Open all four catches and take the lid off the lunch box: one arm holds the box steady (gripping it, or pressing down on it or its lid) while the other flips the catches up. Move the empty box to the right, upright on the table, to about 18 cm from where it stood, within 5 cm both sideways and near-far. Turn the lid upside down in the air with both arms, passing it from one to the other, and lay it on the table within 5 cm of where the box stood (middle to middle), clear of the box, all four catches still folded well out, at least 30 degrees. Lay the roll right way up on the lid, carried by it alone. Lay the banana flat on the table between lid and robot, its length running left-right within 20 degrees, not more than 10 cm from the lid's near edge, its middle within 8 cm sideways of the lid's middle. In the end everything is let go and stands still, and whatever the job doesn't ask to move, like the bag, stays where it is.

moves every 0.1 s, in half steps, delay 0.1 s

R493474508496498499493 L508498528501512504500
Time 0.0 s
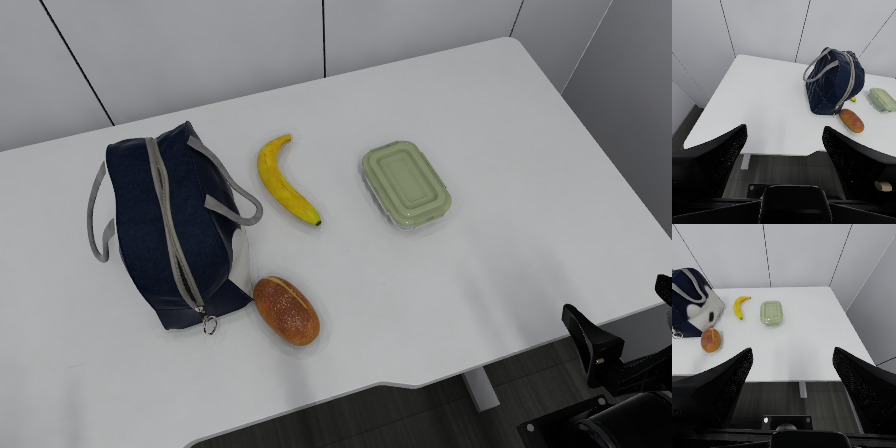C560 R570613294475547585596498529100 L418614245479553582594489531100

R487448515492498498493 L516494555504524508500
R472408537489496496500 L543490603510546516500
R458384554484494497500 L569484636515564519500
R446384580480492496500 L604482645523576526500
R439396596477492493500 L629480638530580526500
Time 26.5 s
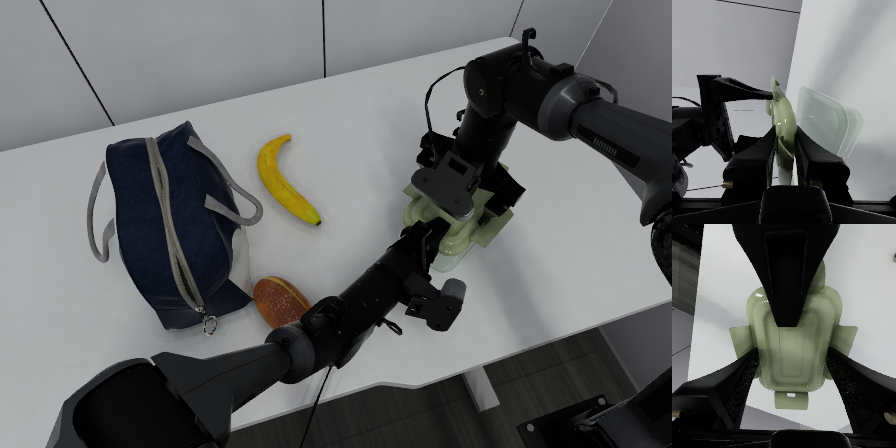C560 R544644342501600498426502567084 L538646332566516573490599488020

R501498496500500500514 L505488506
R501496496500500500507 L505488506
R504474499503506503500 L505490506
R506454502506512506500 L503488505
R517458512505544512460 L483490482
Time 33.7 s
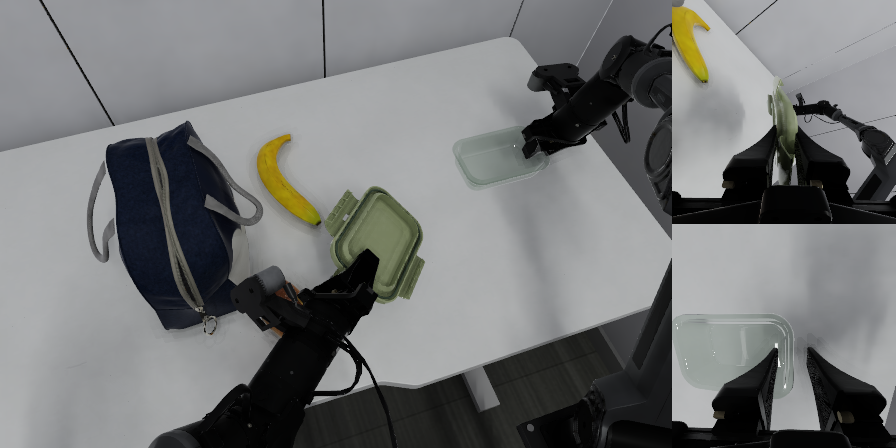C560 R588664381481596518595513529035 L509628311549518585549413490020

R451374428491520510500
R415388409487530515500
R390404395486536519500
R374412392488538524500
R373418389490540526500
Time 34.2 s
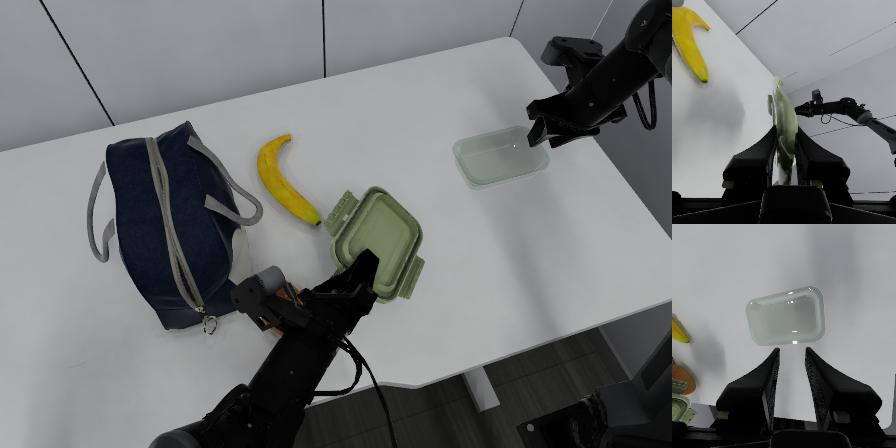C560 R577641366477596517597521511031 L509628311549518585549413490020

R376422388489542528500
R380434381486542531500
R384444376482540532500
R385460370475536532500
R390470368471532533500
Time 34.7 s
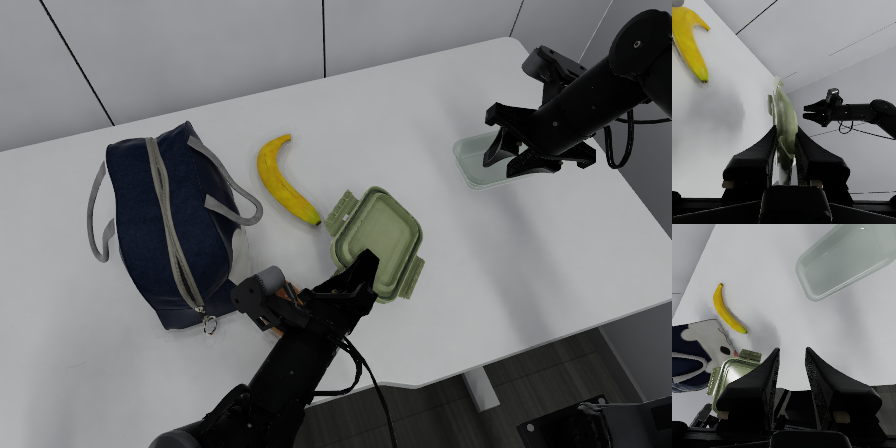C560 R552628343464592518590539480031 L509628311549518585549413490020

R395480367465528531500
R399484368461526530500
R419488391466520523500
R436488411470514516500
R464490447482506509500
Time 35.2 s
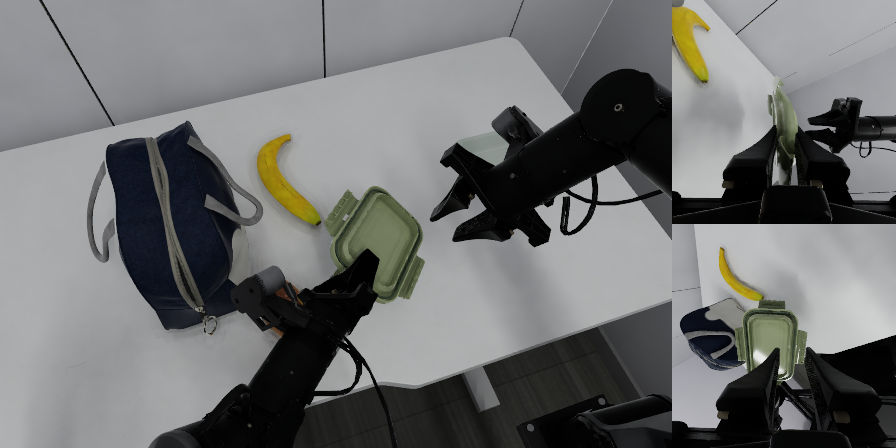C560 R532625319450586507575547454031 L509628311549518585549413490020

R482492471490502505500
R493492483
R497492489
R497494489
R497494489
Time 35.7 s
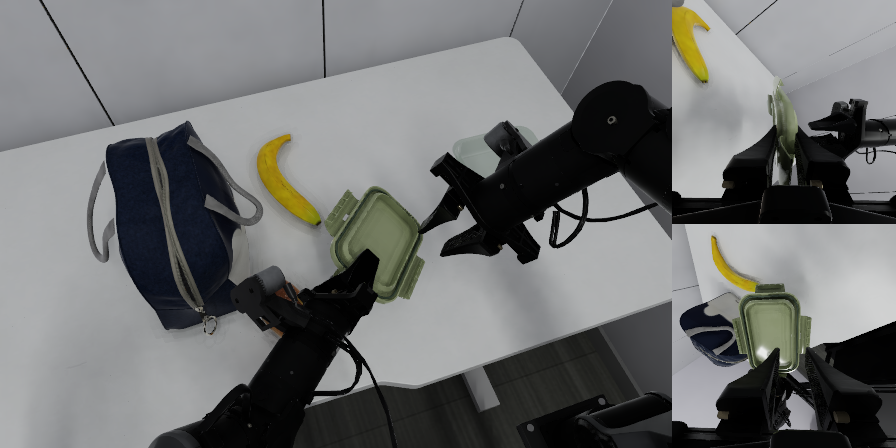C560 R529625315448585504572547449031 L509628311549518585549413490020

R497494489
R497494489
R497494489
R497494489
R497494489
R498494493
R499496497
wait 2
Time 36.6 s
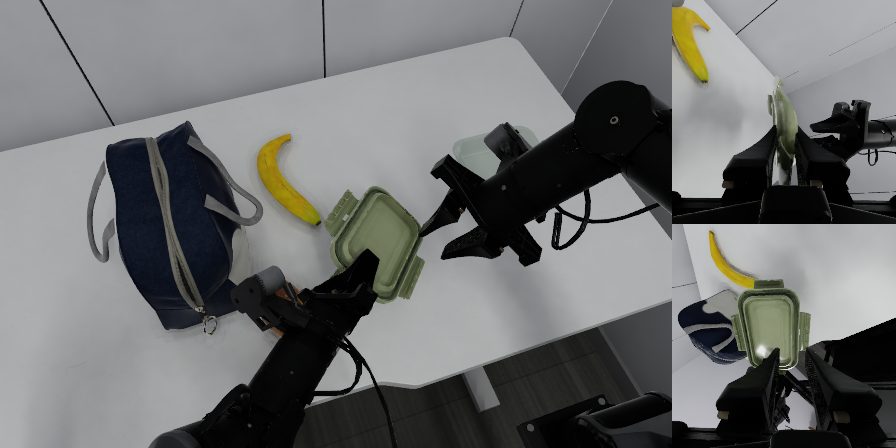C560 R529624314447585503572547449031 L509628311549518585549413490020

hold
R494516500500498500500
R487534500500496500500
R483554501499494502500
R481566507
R480562511499496502500
R478554510
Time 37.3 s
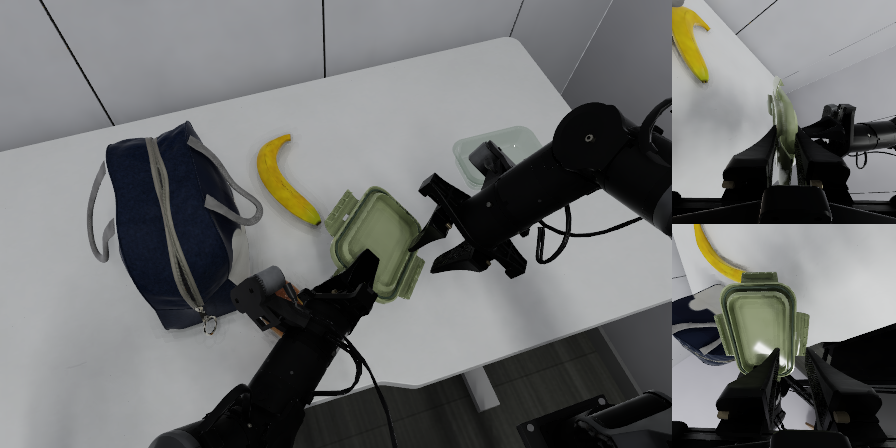C560 R526632313446584499574546451031 L509628311549518585549413490020

R478546510
R479540508
R487528508503500499469
R494518506503500499469
R498512506503500499483
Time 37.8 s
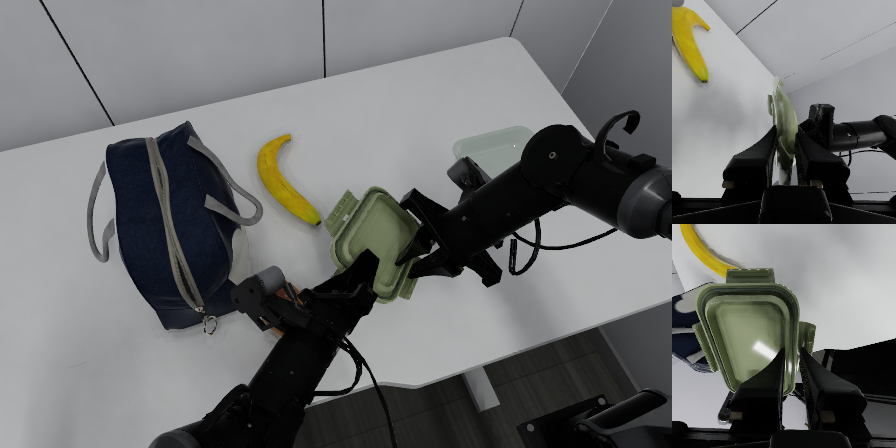C560 R522638313446584498574547451016 L509628311549518585549413490020

R500510506503500499487
R500510506503500499487
R500510506503500499487
R503508505
R505506506
R505506506
R503506505
R503506505
R503506505
R503506505
R503506505
R503506505
R503506505
R503504505
R503504505
R503504503
R503504503
R503504503
R503504503
R503504505
R503504503
R501504503
R503504503
R503504503
R503504503
R503504503
R503504503
R501502503
R501502503 L500500500500500500536
L500500500500500500536
L500498500500500500528
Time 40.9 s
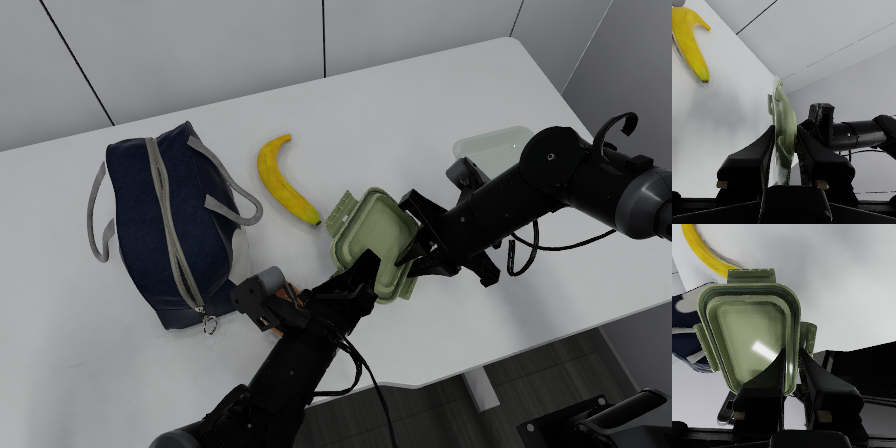C560 R522639314446584499574547452014 L509628311549518585549413490036

R499496497 L501500498500500500509
R499494497
R499494497
R499496497
R499494497 L487498475
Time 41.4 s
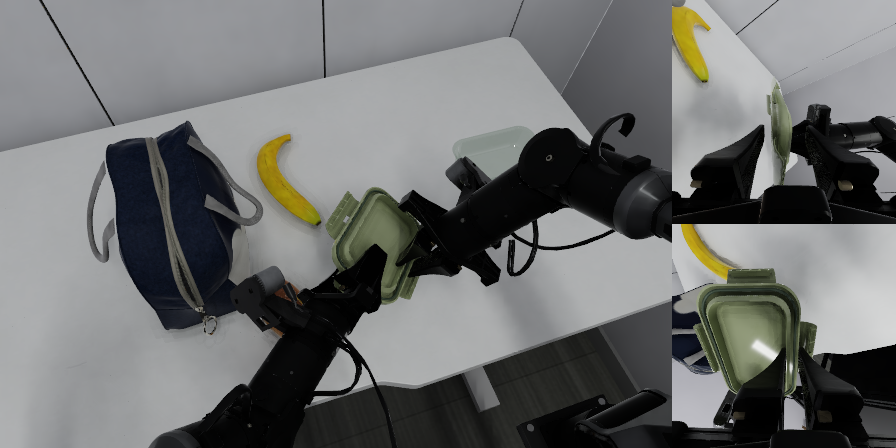C560 R523640314446584499575547453014 L509628311549517586548413490054

R499494497 L475494452
R499496497 L457492424
R499496497 L443494407
R506502521500492492490 L452480397506520514500
R514508544504482487490 L466466395516538524500
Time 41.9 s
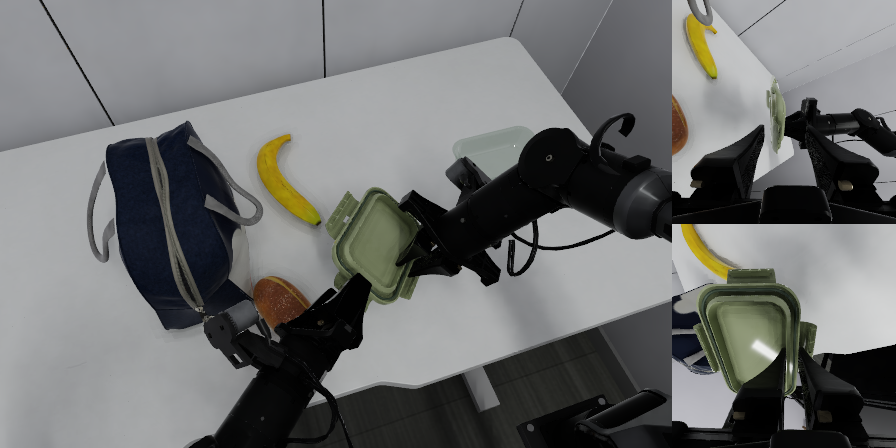C560 R523640314446584499575547453014 L503624299550516585547412489054

R525516583510464476490 L468472400523554547500
R534520607514452469490 L468490402529562568500
R540524621514444462490 L428528429521546586500
R543528624514442460490 L395554453514528596500
R545528625519442460490 L365572475498506594500
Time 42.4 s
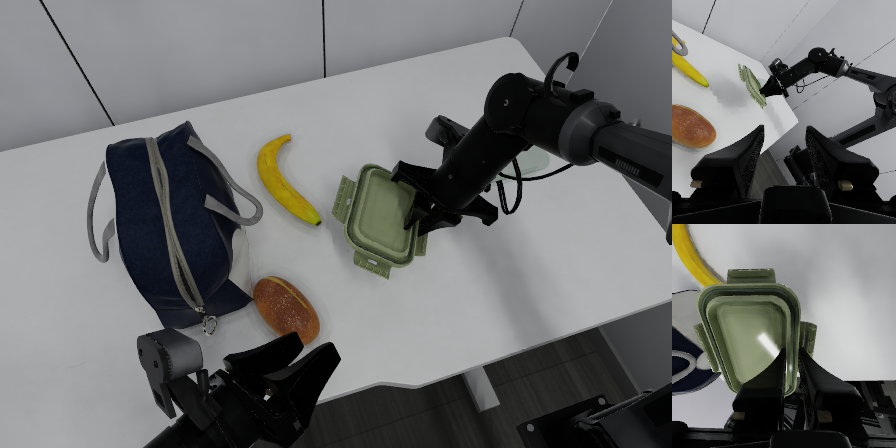C560 R528646334464593495592534479014 L493616281569523568563434459054

R547526626523442461490 L349578487487492590500
R547528626524444462490 L341570480477488587500
R545528625526446462490 L339554471471488585500
R534546592514460469490 L347534453467496580500
R523560560501472477490 L354524436461500572500
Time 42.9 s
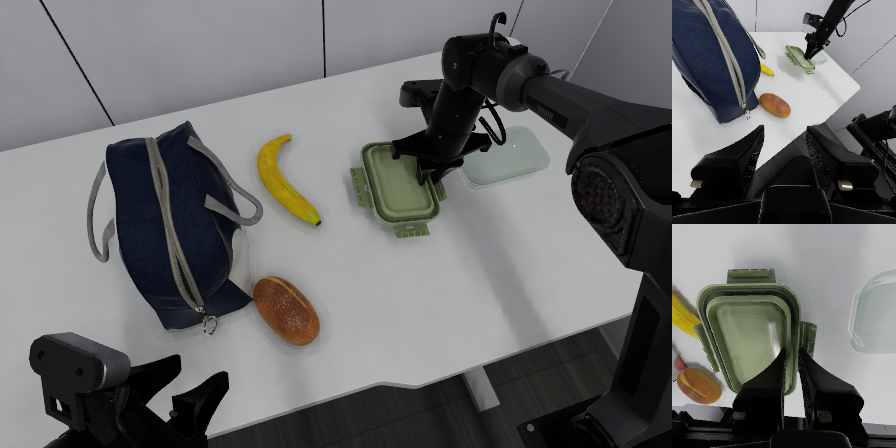C560 R537655360491600501597508522014 L463625277541563566591476466054

R512564529494488486490 L387516433464504556500
R503560511494494492490 L419512437469504541500
R499540504 L456510459478504523500
R497528503 L478508476488502513500
R495514503500502500515 L489508488494502506500
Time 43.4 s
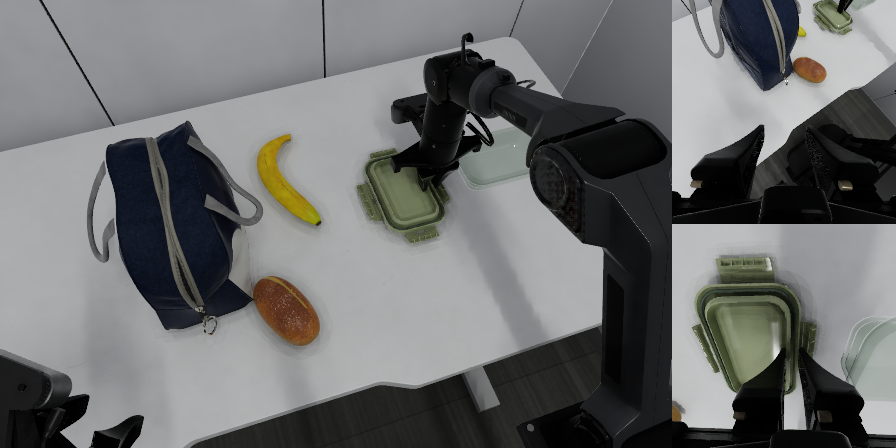C560 R540667365500600498595501531014 L445626267520583553594498467054

R496512499498502499515 L494506494494500505500
R499510497499502497511 L494506494494500505500
R499510497 L494506494495500503500
R497510497 L494506494495500503500
R497510497 L496508492495500503500
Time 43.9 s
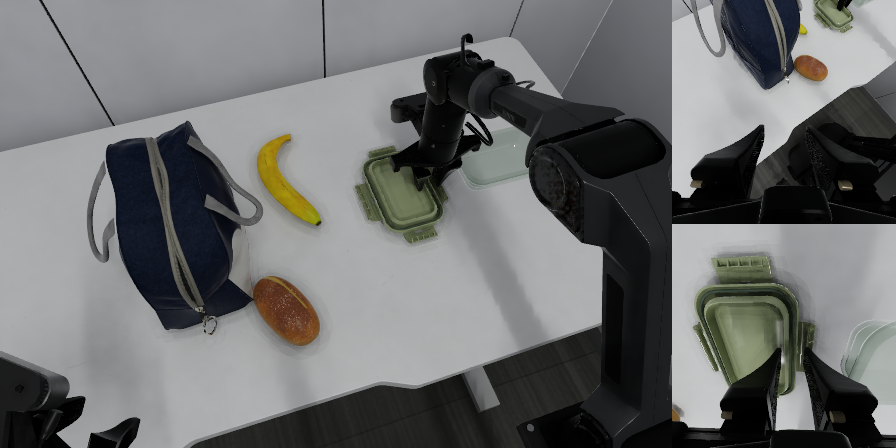C560 R540668366499600499595501531027 L444626267519583553594499467054

R497480497500502500500 L496508492494500505500
R497450497 L496508492495500503500
R481418475505498506540 L496508492495500503500
R463388457510494509540 L496508492495500503500
R431400420515488519540 L495508494495500503500
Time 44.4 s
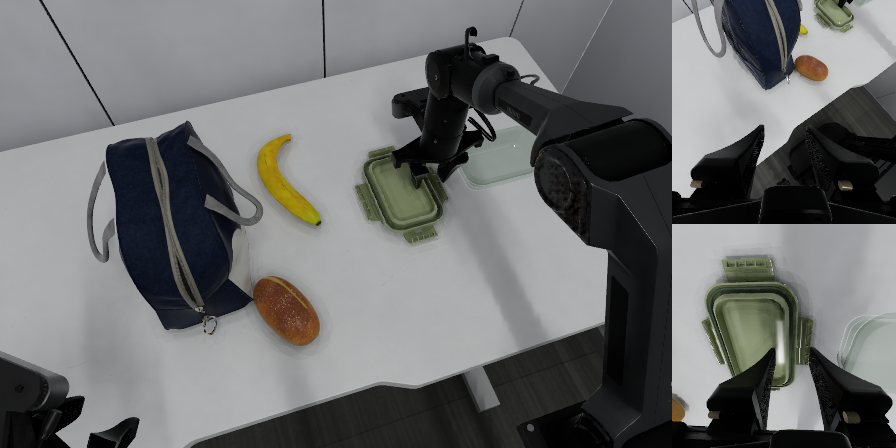C560 R539662365499600500595501532051 L444626267519583553594499467054

R405430387513482525530 L496508492495500503500
R389458371514480529518 L496508492495500503500
R384466374519480533506 L495508494495500503500
R385472378519482533500 L495508494495500503500
R388476382518482535500 L495508494495500503500
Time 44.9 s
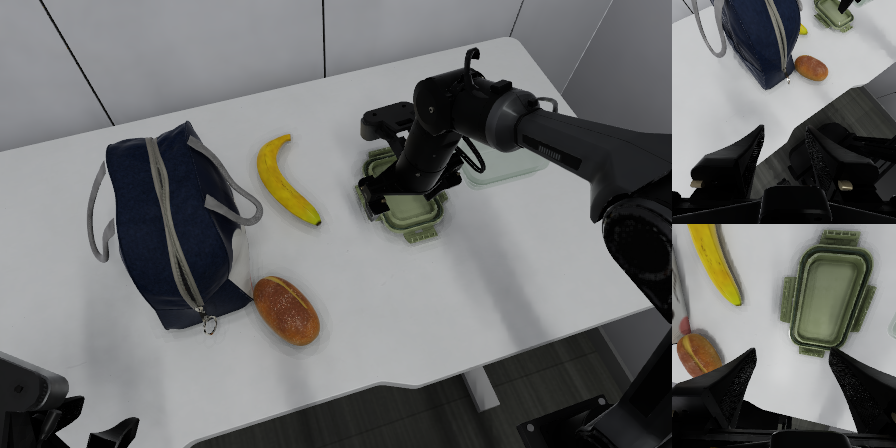C560 R522651342483598508588511546091 L444626267519583553594499467054

R392482383517484533500 L496508492495500503500
R394488383515486532500 L496508492495500503500
R395492386513488531500 L495508494495500503500
R398494389513490531500 L495508494495500503500
R416494407510494528500 L496508492495500503500
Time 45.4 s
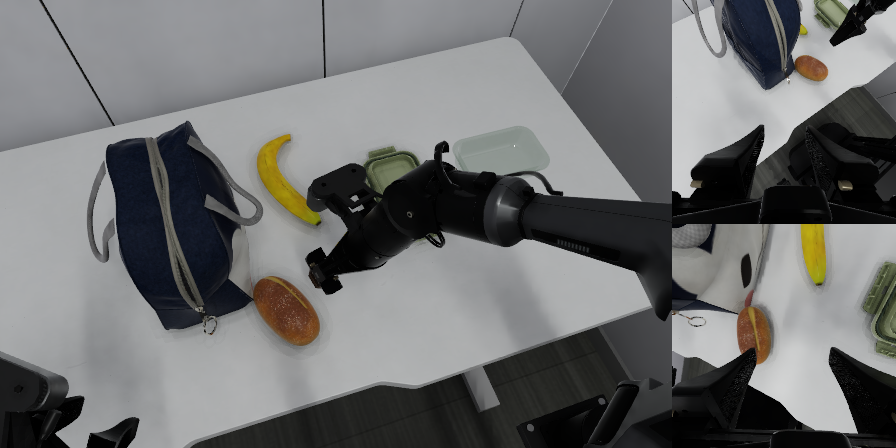C560 R501651317463592515577521561091 L444626267519583553594499467054

R433492427507496523500 L496508492495500503500
R460488460503500516500 L495510494495500503500
R478486483503502509500 L495510494494500505500
R491486495501502504500 L496508492495500503500
R495488496 L496508492495500503500
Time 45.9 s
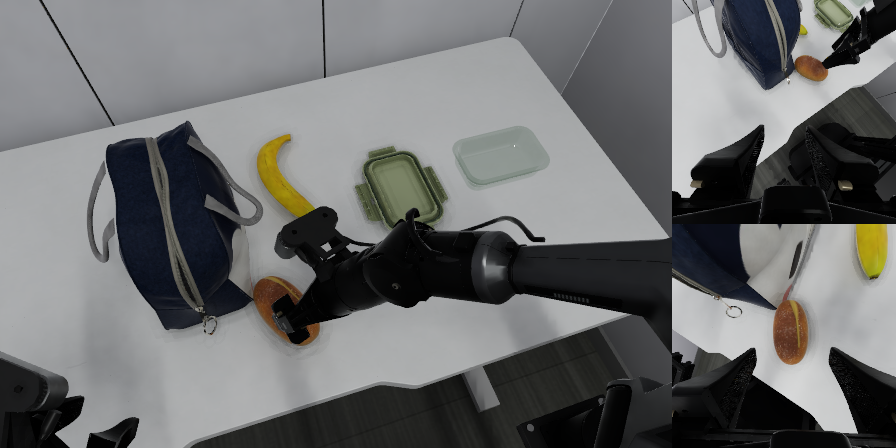C560 R491651306453587517572527564091 L444626267519583553594499467054

R495488496 L495508494495500503500
R495488496 L495510494493500502500
R495488496 L496510492493500502500
R495488496 L496508492495500503500
R495488496 L496508492
R495490496 L496508492495500503500
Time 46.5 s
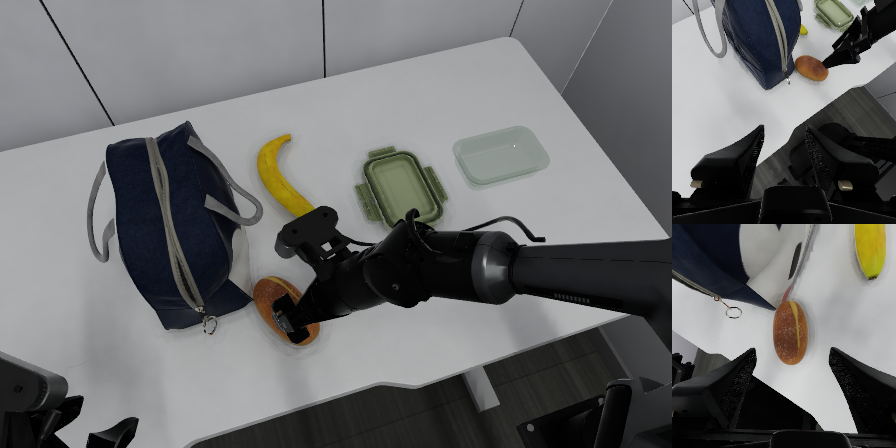C560 R491651306453587517572527564091 L444626267519583553594500467054

R496492499 L496508492495500503500
R498494499 L496508492495500503500
R498494499 L496510492493500502500
R498496499 L496510492493500502500
L496508492495500503500
L498508493495500503500
L498508493493500502500
L498510493493500502500
L496508492495500503500
L496508492
L496508492495500503500
L496508492493500502500
L496508492495500503500
L496508492495500503500
L496508492495500503500
R492516506502498501500 L495510494495500503500
R482534511500496500500 L495510494493500502500
R472550514 L495508494495500503500
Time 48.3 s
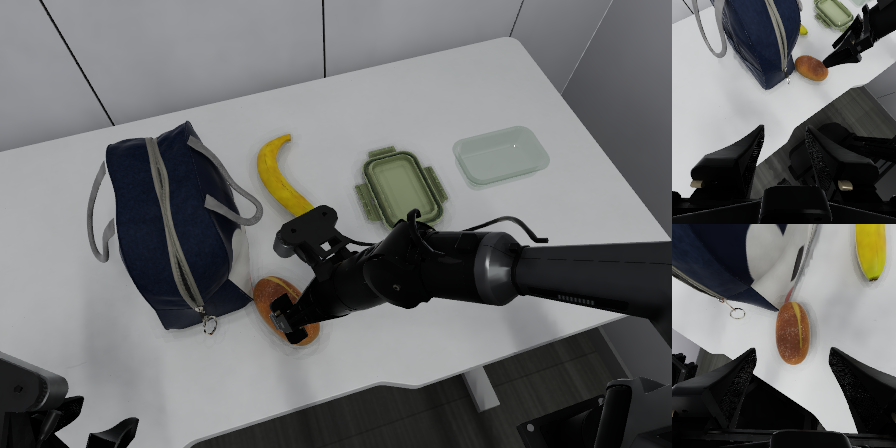C560 R490651306452586517572527564091 L444626267519583553594500467054

R466558517 L496508492495500503500
R466556517 L498508493495500503500
R466554517 L496508492495500503500
R470548516 L498508493493500502500
R472544514 L498508493495500503500
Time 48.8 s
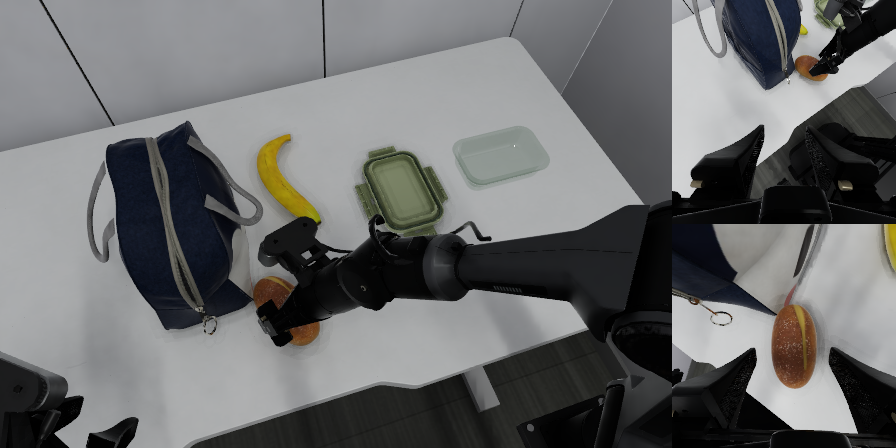C560 R484661308453587516571527565091 L444626267519583553594500467054

R482530511501500503494 L496508492495500503500
R489518507501500503494 L496508492495500503500
R494508505501500503488 L495508494495500503500
R496506505501502503488 L495510494495500503500
R498506506501502503488 L495508494495500503500
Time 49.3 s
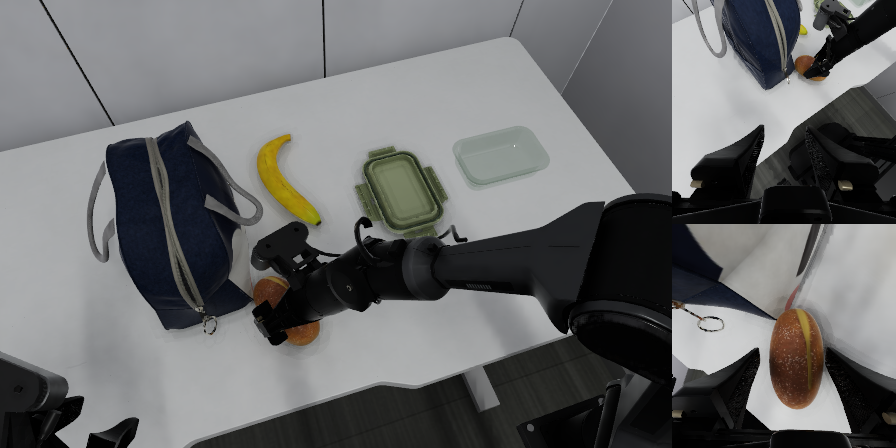C560 R482665309452586515570527566079 L444626267519583553594499467054

R498508506502502501488 L496508492495500503500
R499508504500502500488 L496510492495500503500
R501508504500504500488 L495510494495500503500
R501508504500502500488 L495510494495500503500
R501508504500502500488 L495510494495500503500
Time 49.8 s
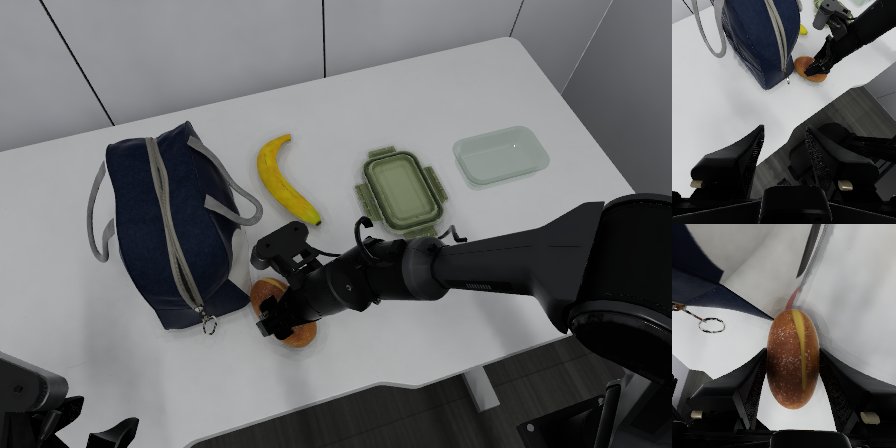C560 R481665309451586515570528566058 L444626267519583553594499467054

R501508504502502501488 L496508492495500503500
R499508504502502501494 L496508492495500503500
R501508504500502500494 L495510494495500503500
R508482500500502500494 L495510494495500503500
R517456499500502500504 L496510492495500503500
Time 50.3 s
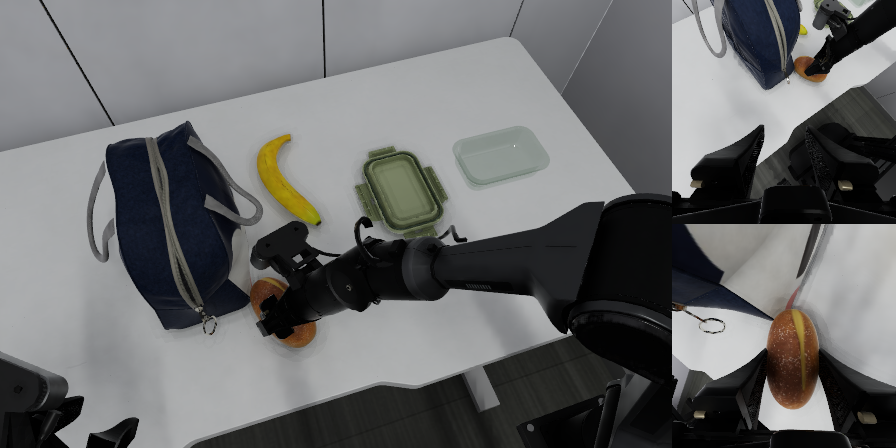C560 R481665309451586516570528566056 L444626267519583553594499467054

R544436520500508500500 L496510492495500503500
R568428544500512500500 L495510494495500503500
R588456580501520498500 L495510494493500502500
R601486600499526496500 L495510494493500502500
R604506610497528495500 L496508492495500503500
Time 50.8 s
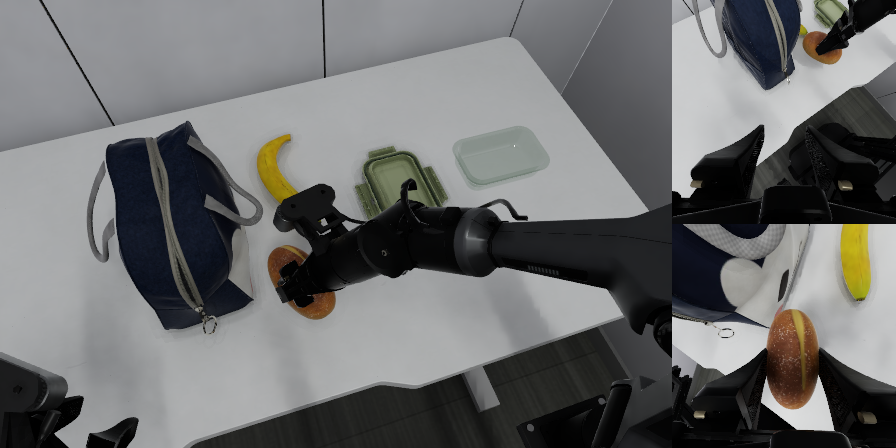C560 R490652318451585521574528561056 L444626267519583553594500467054

R604510612496528499500 L498508493
R602508611496528499500 L498508493495500503500
R597508612497528501500 L498508493495500503500
R595510613497528501500 L496508492495500503500
R594508615497528501500 L495508494495500503500
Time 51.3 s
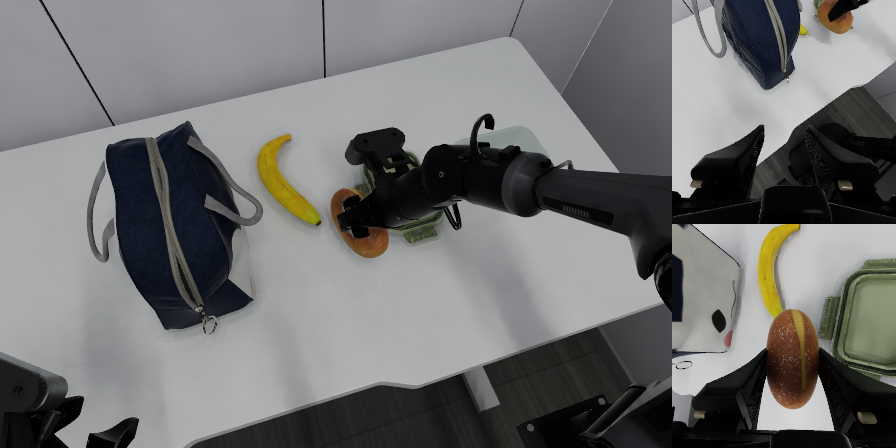C560 R511652341457585529585527545056 L444626267519583553594499467054

R591516612497526501500 L495510494495500503500
R586522606497524501500 L496510492495500503500
R558550568497516501500 L496508492495500503500
R531572535497510501500 L495510494495500503500
R511568512 L495510494494500505500
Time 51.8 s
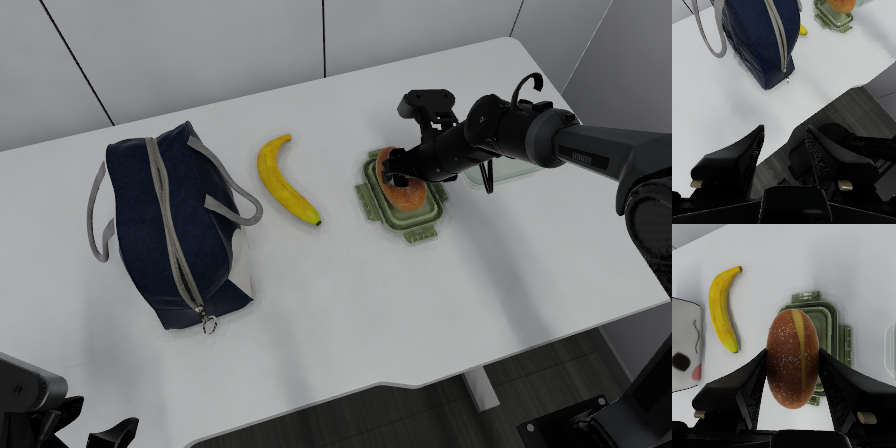C560 R527656361462585535591528531056 L444626267519583553594499467054

R507556504 L495510494494500505500
R510536503498504499520 L496508492495500503500
R510524501498504499520 L496508492495500503500
R511520499498504499512 L496508492495500503500
R511516499 L496510492493500502500
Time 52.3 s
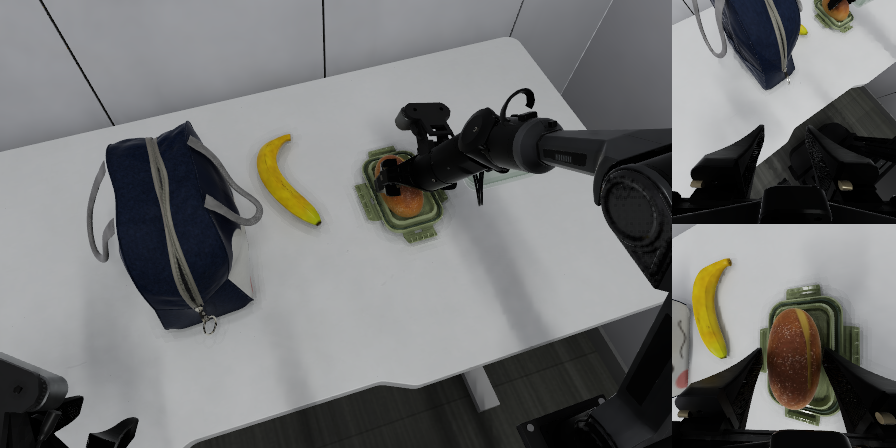C560 R526662362461585535591529531075 L444626267519583553594500467054

R511516499 L496510492493500502500
R511516497 L496508492495500503500
R511488497 L498508493495500503500
R511462497 L498508493493500502500
R489428495496498492494 L496510492493500502500
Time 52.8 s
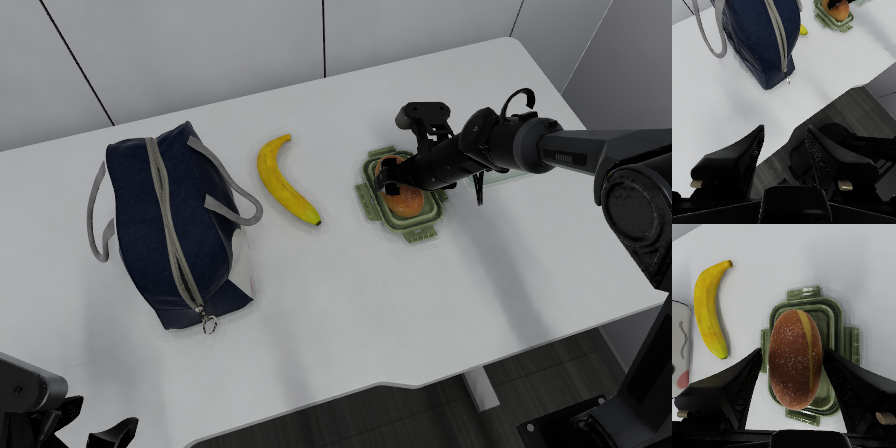C560 R526661362461585536591529531075 L444626267519583553594500467054

R466404496497490489494 L496508492495500503500
R419426492498478480489 L496508492
R380458482496468472492 L496508492
R362494478497466470500 L496508492495500503500
R362520478496466467500 L496510492493500502500
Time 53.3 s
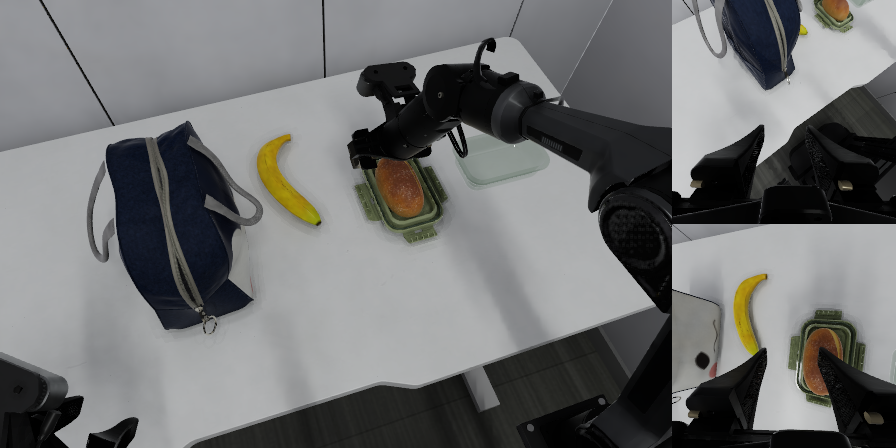C560 R511645362466589531588519543063 L444626267519583553594500467054

R370536481497470470500 L496510492493500502500
R376542482499472470500 L496510492495500503500
R402540486501478477500 L498508493495500503500
R426534490500482481500 L496508492493500502500
R462524494499490489500 L496508492493500502500
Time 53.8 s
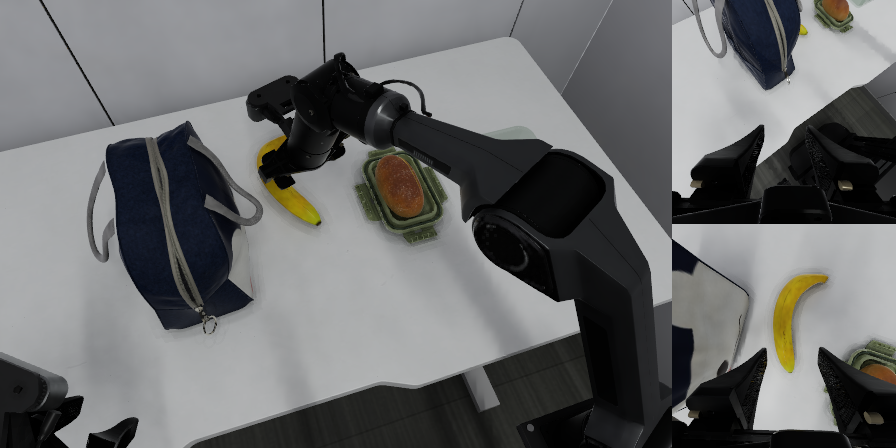C560 R484650358476594525578503562063 L444626267519583553594500467054

R488518498498498493500 L496508492495500503500
R502514501 L498508493
R504512501 L498508493
R504510501 L497508495495500503500
R504512501 L495508494495500503500
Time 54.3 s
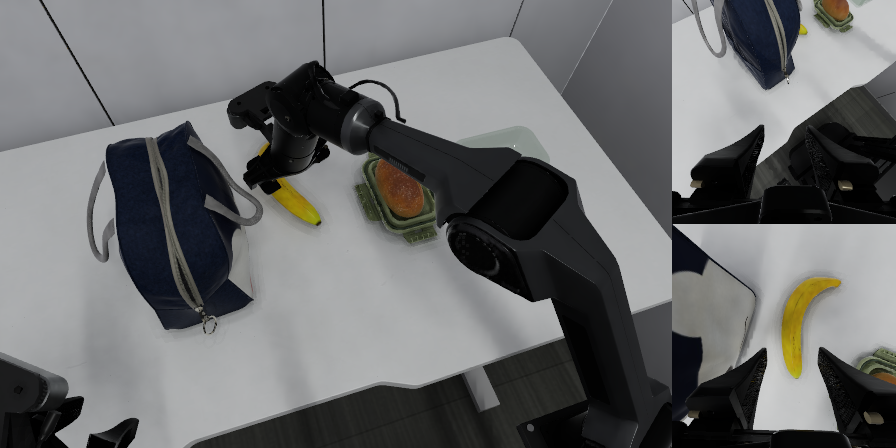C560 R481651358478594525577501564063 L444626267519583553594500467054

R502512501 L495508494
R502512501 L495508494
R502512501 L495508494
R504512499 L495508494
R504512499 L495508494
R503512499 L495506494
R503512499 L495506494
R504512499 L497506495
R504512499 L497506495
R504512499 L497506495
R503512499 L497506495
R503512499 L497506495
R503512499 L497504495
R503510499 L497504495
R504512499 L497504495
R503512499 L497504497
R503510499 L497504497
R503512499 L499504497
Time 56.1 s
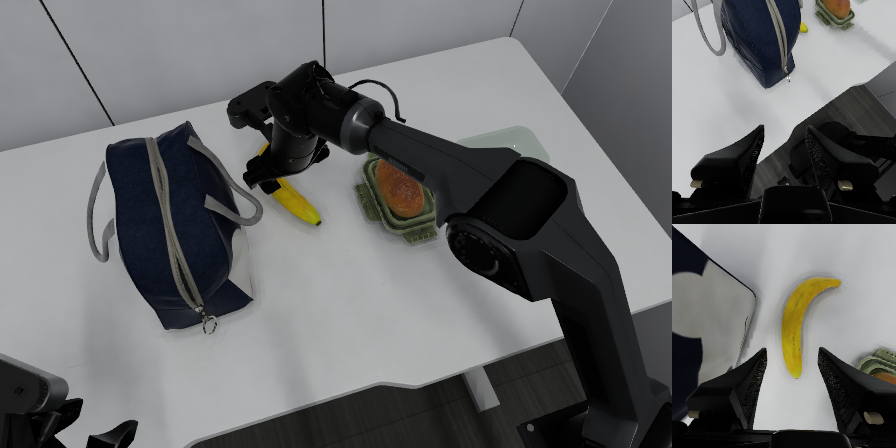C560 R481651358479595525577501564063 L444626266519583552594500467054

R503510499 L499504497
R503538503499494497500 L499504497
R502566507499488497500
R496584511498488499500
R493592517498492499500
R490584520
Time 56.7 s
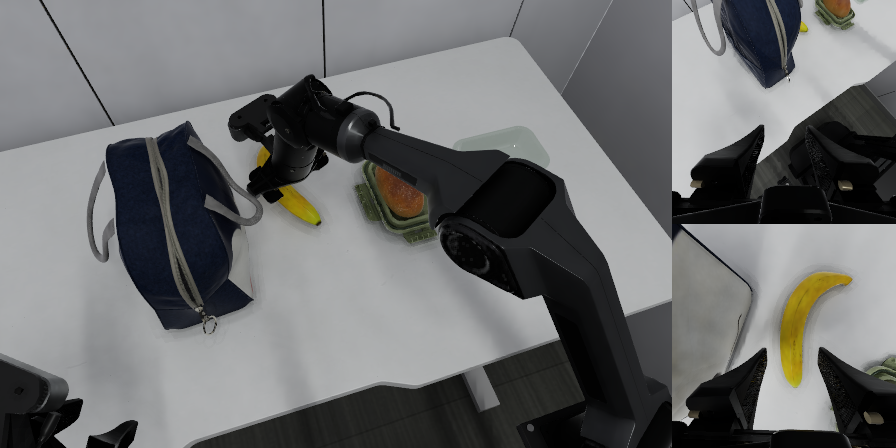C560 R480659359479595524573499568063 L444626266518583552594500467054

R488574519
R489546515499500504494
R491520514501502504494
R495504511501502504488
R497504510501502504488
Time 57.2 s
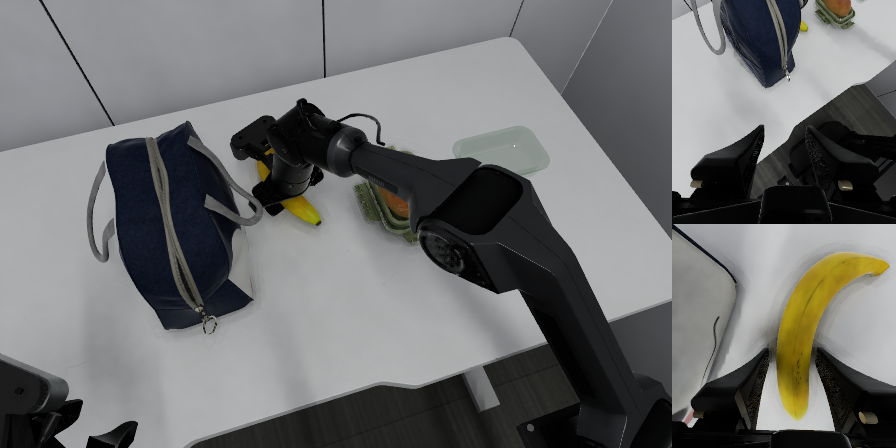C560 R479670360480595522572499569056 L444626266518584552594500467054

R500504508501502504488
R500504508501502504488
R500506506499502504488
R502506507499502502488
R503506505499502502488
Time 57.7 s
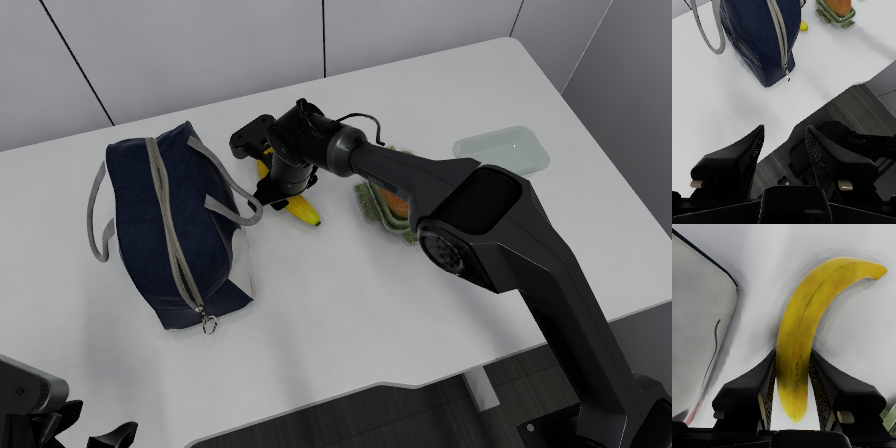C560 R478670361479595523572499569035 L444626266518584552594500467054

R503506505499502502488
R501506504499502504488
R501506504499502504494
R501506504499502502494
R506480500499502502494
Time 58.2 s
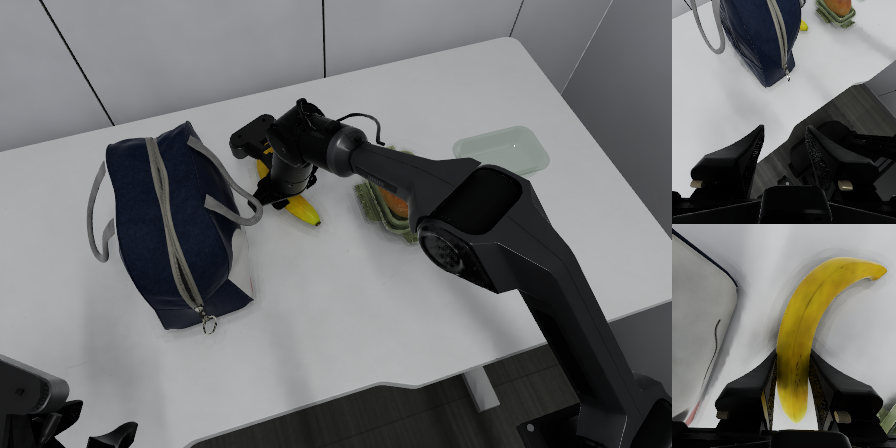C560 R478670361479595523572499569032 L444626266518584551594500467054

R509454497499502502504
R526418483499510502500
R541392471497518501500
R574412452497548501500
R599444438497574501500
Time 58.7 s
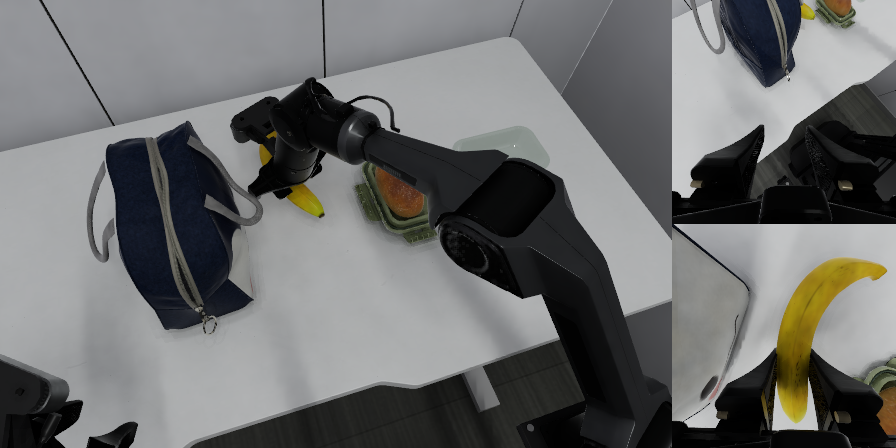C560 R482656358479595525577500564032 L444626266518584551594500467054

R619480428498594499500
R619496426502604501500
R619500426504606501500
R619500428505608504500
R619500426503608503500
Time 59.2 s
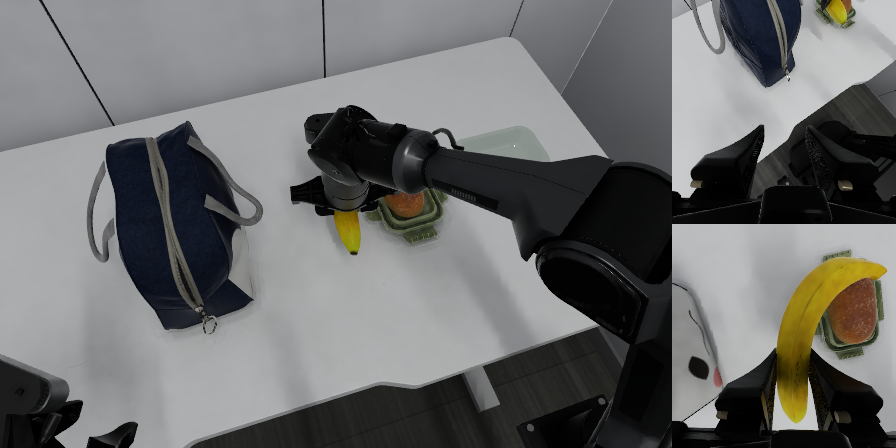C560 R506651342501595531600498503032 L444626266518584551594500467054

R622500423502610501500
R615514427500600500500
R612528430501592498500
R578556451499562497500
R549578469499538497500
